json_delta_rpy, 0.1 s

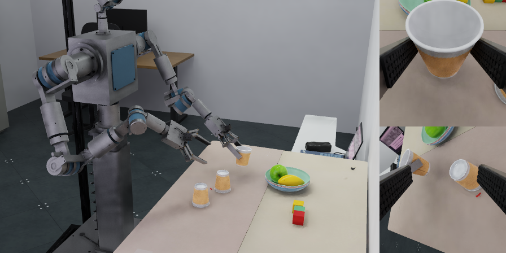R 521 -140 178, 60 55 -59, 6 -76 -65, 76. L 621 60 103, 76 -22 -61, -17 -98 15, 63. Camera 1023 -1745 906, -32 88 -34, 94 34 0

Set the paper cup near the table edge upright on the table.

{"right": {"position": {"x": 0.2, "y": 3.3, "z": -7.5}, "rotation": {"roll": -6.1, "pitch": -2.6, "yaw": 3.8}, "grip": 0.83}, "left": {"position": {"x": -2.1, "y": 0.8, "z": -14.2}, "rotation": {"roll": 1.9, "pitch": 0.0, "yaw": -0.1}, "grip": 0.66}}
